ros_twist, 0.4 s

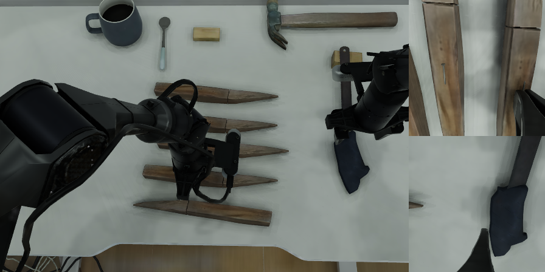R 335 -258 88, 1 0 -100, 10 -100 0, 68. L 278 50 43, 0 -1 -100, -99 14 0, 2. Camera -5 0 842, 41 3 -91, 0 -100 -3

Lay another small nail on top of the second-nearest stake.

right_twist: {linear: {x: 0.000, y: 0.000, z: 0.000}, angular: {x: 0.00, y: 0.00, z: 0.00}}
right_gripper: {position: 0.069}
left_twist: {linear: {x: 0.001, y: -0.002, z: 0.000}, angular: {x: 0.00, y: 0.00, z: 0.00}}
left_gripper: {position: 0.000}
